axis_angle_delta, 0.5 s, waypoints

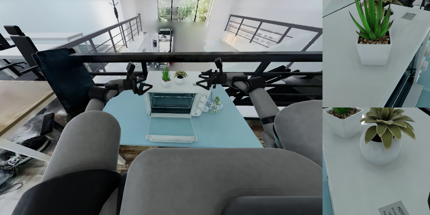R 576 -165 332, 38 89 -26, 92 -40 -1, 89. L 540 145 337, 46 -87 -19, -88 -47 1, 90. Base. Camera 60 62 642, 68 1 -73, 0 -100 -1

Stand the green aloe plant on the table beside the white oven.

right position: 2.1 2.5 -1.7; rotation: -0.45 -0.16 0.88 2.6
left position: 2.1 -3.0 -2.0; rotation: 0.93 0.36 -0.02 1.3; gripper: 8.9
base: 0.0 0.0 0.0
